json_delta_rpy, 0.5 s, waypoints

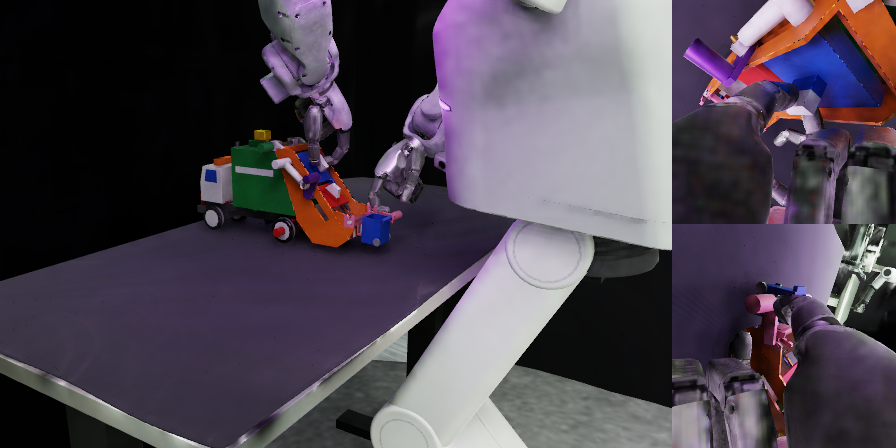R 314 -84 68, -46 69 -56, -80 -3 61, 31, tips -40 -74 200, -36 -112 198, -18 -75 99, 1 -78 91, 19 -87 80. L 421 8 150, 34 2 -94, 4 -100 -1, 10, tips -39 86 193, -38 104 193, -17 75 101, 3 76 93, 21 82 84. Camera -227 922 338, 54 -80 -26, -83 -56 0

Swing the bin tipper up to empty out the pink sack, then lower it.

{"right": {"position": {"x": -11.1, "y": 19.3, "z": -13.7}, "rotation": {"roll": 0.2, "pitch": 0.0, "yaw": -0.1}, "grip": 0.36, "thumb": {"thumb_x": 0.2, "thumb_y": -0.6, "thumb_z": -0.2}, "index": {"index_x": 0.2, "index_y": 0.4, "index_z": -0.1}}, "left": {"rotation": {"roll": -0.1, "pitch": -0.1, "yaw": 0.0}, "grip": 0.00, "index": {"index_x": 0.1, "index_y": -0.3, "index_z": -0.1}}}
